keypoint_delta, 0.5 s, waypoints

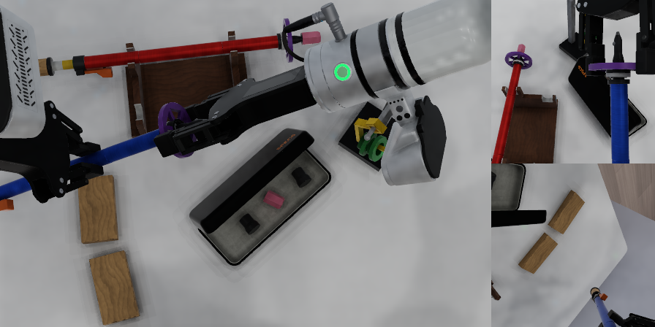R -56 674 212, -85 52 -14, -31 -68 -67, 51. L -151 722 195, 48 87 9, 17 0 -99, 15. Camera 924, 0 97 26, 100 0 0

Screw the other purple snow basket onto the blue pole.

R499500499510502448490496553 L501499500498500515503500486
